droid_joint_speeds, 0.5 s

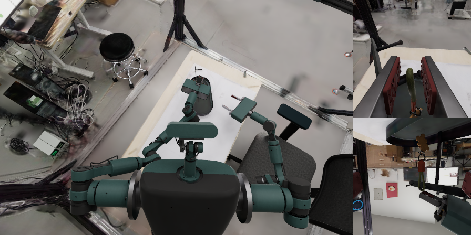R joints 159 -81 79 84 65 -50 -52, 529 -265 125, 63 72 -29, -75 66 1, 85. L joints -156 -135 122 -53 68 38 -46, 641 -83 208, 89 -31 -35, -34 -94 -4, 18. Camera 49 35 1185, 33 2 -95, 3 -100 -1

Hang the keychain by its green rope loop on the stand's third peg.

[0.00, 0.00, 0.00, 0.00, 0.00, 0.00, 0.00, 0.00, 0.21, -0.04, 0.15, -0.38, -0.17, 0.17, 0.35, 0.80]
